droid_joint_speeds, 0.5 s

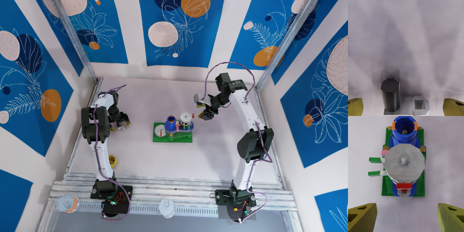R joints 14 111 115 -82 -38 -75, 363 -116 233, -1 63 -77, 100 5 3, 55. L joints 8 126 95 -68 5 -19, 375 344 17, -16 -10 -98, 46 -89 1, 73. Camera -165 18 991, 55 0 -84, 4 -100 3

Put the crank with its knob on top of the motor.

[0.00, 0.00, 0.00, 0.00, 0.00, 0.00, 0.41, 0.00, 0.00, -0.01, 0.00, 0.00, 0.00, 0.21]
